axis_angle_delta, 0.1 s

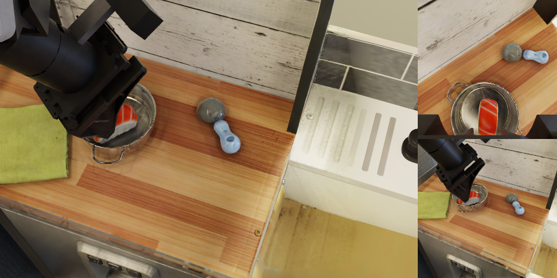R 306 62 39, 37 -31 -88, -60 -80 3, 38. Camera 15 -171 596, 48 16 -86, 32 -95 0

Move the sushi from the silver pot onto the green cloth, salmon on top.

position: 0.9 -0.5 -0.8; rotation: 0.31 -0.65 -0.70 1.5; gripper: 3.8
